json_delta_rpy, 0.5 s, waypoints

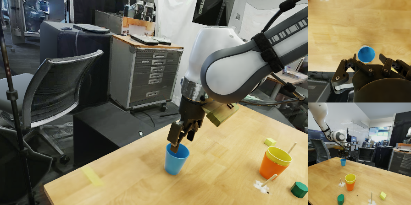R 663 158 108, -2 -1 -100, -23 97 0, 87. Camera 377 541 460, 69 -58 -44, -56 -81 18

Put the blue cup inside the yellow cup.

{"arm": {"position": {"x": 8.9, "y": 2.7, "z": -32.7}, "rotation": {"roll": 0.3, "pitch": -1.4, "yaw": 0.3}, "grip": 1.00}}
